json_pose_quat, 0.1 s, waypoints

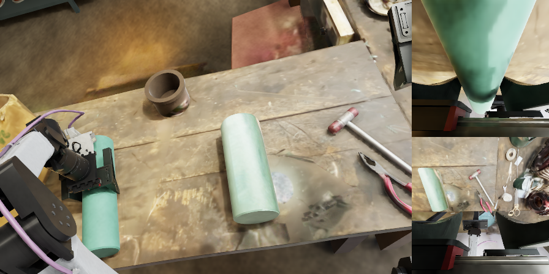R 271 -277 316, 47 -1 -89, -2 -100 0, 87. L 305 401 35, 9 1 -100, 13 -99 1, 87. Camera 2 -5 701, 52 14 -84, -9 -97 -22
{"right": {"position": [0.271, -0.277, 0.316], "rotation": [0.001, 0.971, -0.010, 0.240], "gripper": 0.087}, "left": {"position": [0.305, 0.401, 0.035], "rotation": [0.000, -0.997, -0.067, -0.046], "gripper": 0.087}}

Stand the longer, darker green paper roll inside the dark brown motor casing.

{"right": {"position": [0.272, -0.277, 0.316]}, "left": {"position": [0.305, 0.400, 0.030], "rotation": [-0.001, -0.997, -0.063, -0.046]}}
